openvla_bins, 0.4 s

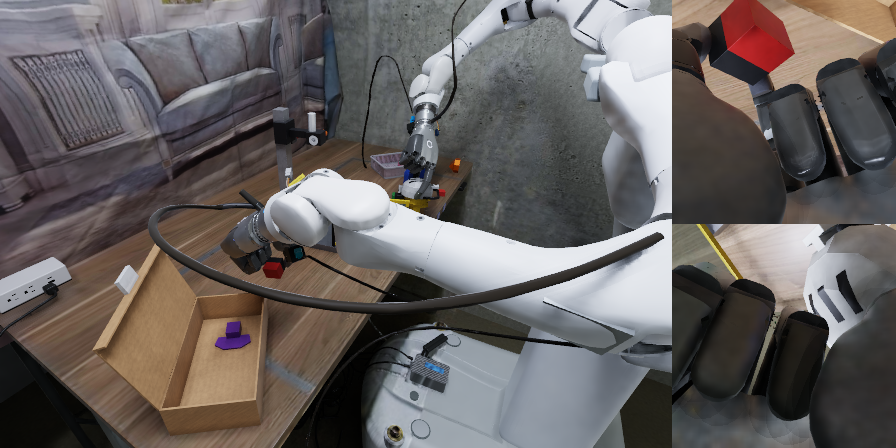R 220 -112 1015, -39 76 51, 16 -49 86, 90, tips -56 -110 234, -56 -220 234, -13 -141 136, 7 -140 130, 21 -146 122. L -113 75 670, 19 75 64, -95 -3 31, 27, tips -59 152 218, -60 189 219, -25 149 130, -6 151 126, 10 156 118. Camera 546, 0 -86 -51

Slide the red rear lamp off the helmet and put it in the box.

128 128 128 128 128 128 250 128 128 128 128 128 128 128 128 128 128 128 128 128 128 128 108 152 106 126 109 114 56 128 128 128 128 128 128 128 128 128 128 128 128 128 128 128
